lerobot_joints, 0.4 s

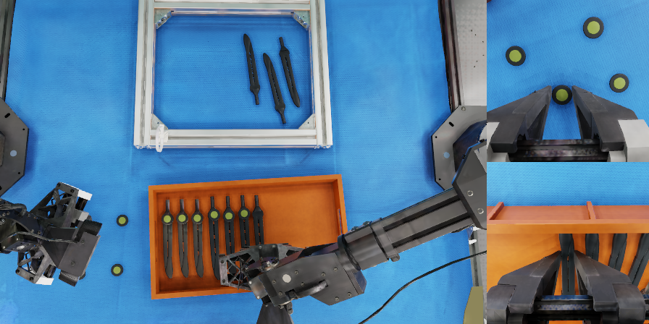R joints 26 31 0 -6 61 -65, -182 -51 18, 10 1 -99, -8 100 0, 12. L joints -42 -10 61 24 21 -41, -150 252 25, -11 -34 -93, -93 36 -2, 20. Camera -162 16 787, 19 -4 -98, 1 -100 4
{"right_j1.pos": 26.0, "right_j2.pos": 30.7, "right_j3.pos": 0.4, "right_j4.pos": -5.8, "right_j5.pos": 61.2, "right_j6.pos": -65.4, "right_grip.pos": 19, "left_j1.pos": -41.5, "left_j2.pos": -9.8, "left_j3.pos": 61.4, "left_j4.pos": 23.5, "left_j5.pos": 20.7, "left_j6.pos": -40.9, "left_grip.pos": 30}

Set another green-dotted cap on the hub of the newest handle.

{"right_j1.pos": 26.0, "right_j2.pos": 30.8, "right_j3.pos": 0.6, "right_j4.pos": -5.7, "right_j5.pos": 61.3, "right_j6.pos": -65.4, "right_grip.pos": 7, "left_j1.pos": -33.4, "left_j2.pos": -15.6, "left_j3.pos": 56.0, "left_j4.pos": 7.1, "left_j5.pos": 26.2, "left_j6.pos": -12.5, "left_grip.pos": 20}
